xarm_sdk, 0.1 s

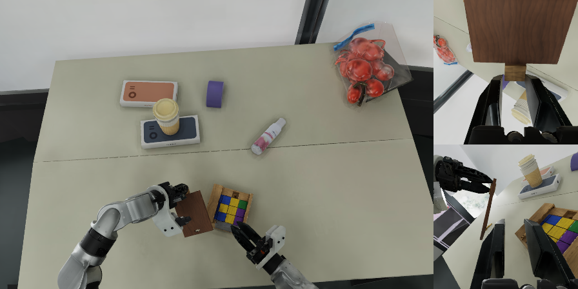R 260 -36 145, 71 70 2, 59 -58 -55, 19. L 339 103 172, 49 -42 -76, -13 83 -54, 21. Camera 48 -8 1058, 43 3 -90, 3 -100 -2
right.set_servo_cartesian([260.3, -35.7, 144.8, -87.8, -56.3, -47.1])
right.set_gripper_position(196)
left.set_servo_cartesian([339.3, 103.2, 172.0, -144.7, 20.6, -157.0])
left.set_gripper_position(225)

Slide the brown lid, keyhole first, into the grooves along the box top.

right.set_servo_cartesian([256.0, -22.3, 149.8, -83.1, -54.6, -50.4])
right.set_gripper_position(184)
left.set_servo_cartesian([345.5, 96.4, 186.3, -140.5, 21.7, -153.9])
left.set_gripper_position(93)
